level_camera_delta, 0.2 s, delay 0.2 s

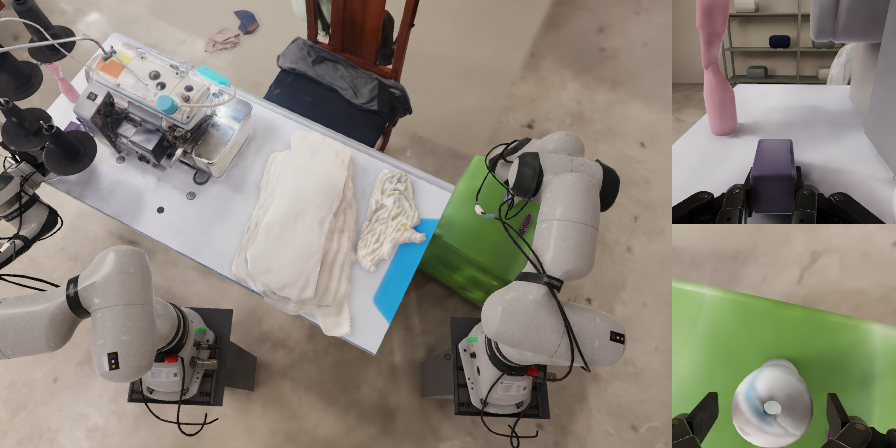R 648 1567 718, 7 98 17, 92 0 -38, 89. L -774 1275 751, 42 27 87, 90 0 -44, 32. Camera 1289, 0 94 35, 100 0 0

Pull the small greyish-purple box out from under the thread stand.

R500491500500500500500 L497498492500500499468
